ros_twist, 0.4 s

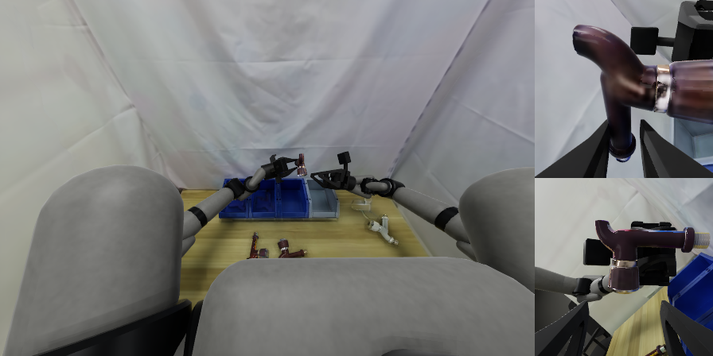R 467 -121 210, 6 96 27, 65 16 -74, 57. L 524 -54 217, 31 -95 5, -71 -27 -65, 23. Base. Camera 66 58 617, 69 0 -72, -1 -100 -1

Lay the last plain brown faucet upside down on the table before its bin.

right_twist: {linear: {x: -0.004, y: 0.079, z: 0.011}, angular: {x: 0.14, y: 0.08, z: -0.04}}
right_gripper: {position: 0.058}
left_twist: {linear: {x: -0.001, y: 0.000, z: 0.001}, angular: {x: -0.01, y: 0.00, z: 0.00}}
left_gripper: {position: 0.000}
cmd_vel: {linear: {x: 0.000, y: 0.000}, angular: {z: 0.000}}
